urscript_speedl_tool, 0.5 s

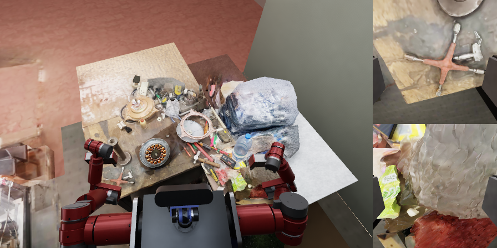R 414 1113 408, -1 100 3, 100 1 3, 78. L -471 1156 438, -2 100 1, 100 2 9, 78. Camera 1315, 0 85 53, 100 0 0

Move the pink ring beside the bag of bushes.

speedl(in_tool([0.001, -0.050, -0.043, -0.01, 0.01, 0.01]), a=5) # right
rq_move(137) # right
speedl(in_tool([0.000, 0.000, 0.000, 0.00, 0.00, 0.00]), a=5) # left
rq_move(1) # left
